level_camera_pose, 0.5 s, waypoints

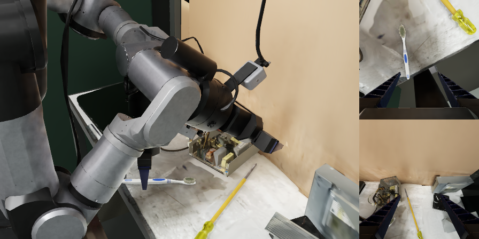R 162 490 660, 68 57 46, 56 0 -83, 103. L -76 651 713, -1 98 -17, 1 -17 -98, 103. Camera 716, 0 57 82, 100 0 0
R541623415568557546556500417103 L481663428499598483501483402103

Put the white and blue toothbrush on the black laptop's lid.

L483665437500600500503500400103
